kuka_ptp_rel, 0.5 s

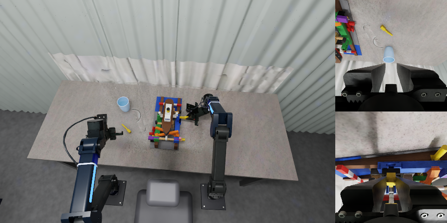R joints 0 146 108 -55 -44 -85, 457 -135 94, -5 70 -71, -99 6 12, 16. L joints 8 51 49 -50 0 0, 252 289 310, 57 7 -82, -12 99 1, 23. Camera -82 -27 1173, 47 2 -88, 4 -100 0

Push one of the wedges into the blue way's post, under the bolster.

R: PTP_REL {A1 1.83, A2 -0.25, A3 -0.50, A4 2.08, A5 -0.02, A6 2.62}
R: GRIP(0.0)
L: GRIP(23.9)
